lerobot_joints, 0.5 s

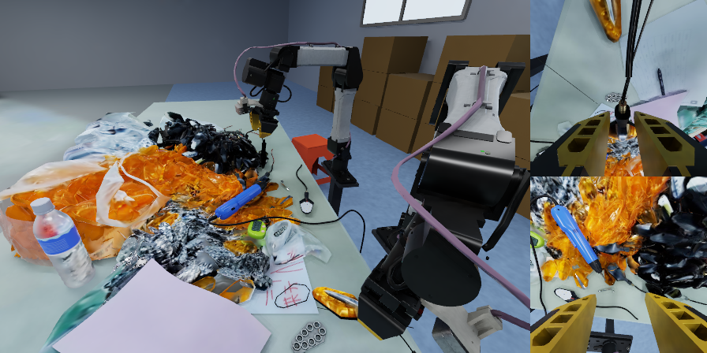R joints 12 92 94 -74 4 -5, 340 -169 229, 32 -1 -95, 26 -96 10, 61. L joints 48 90 74 -62 10 -81, 236 448 144, 26 2 -96, 75 62 22, 30. Camera 421 641 503, -11 -87 -49, -99 13 -1
{"right_j1.pos": 12.2, "right_j2.pos": 92.0, "right_j3.pos": 93.6, "right_j4.pos": -73.7, "right_j5.pos": 4.5, "right_j6.pos": -4.6, "right_grip.pos": 65, "left_j1.pos": 47.9, "left_j2.pos": 90.4, "left_j3.pos": 73.7, "left_j4.pos": -62.2, "left_j5.pos": 10.5, "left_j6.pos": -81.3, "left_grip.pos": 32}

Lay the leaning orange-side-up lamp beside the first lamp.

{"right_j1.pos": 8.4, "right_j2.pos": 92.9, "right_j3.pos": 88.8, "right_j4.pos": -73.1, "right_j5.pos": -0.1, "right_j6.pos": -20.2, "right_grip.pos": 64, "left_j1.pos": 60.1, "left_j2.pos": 91.8, "left_j3.pos": 66.2, "left_j4.pos": -65.0, "left_j5.pos": 15.0, "left_j6.pos": -75.8, "left_grip.pos": 20}
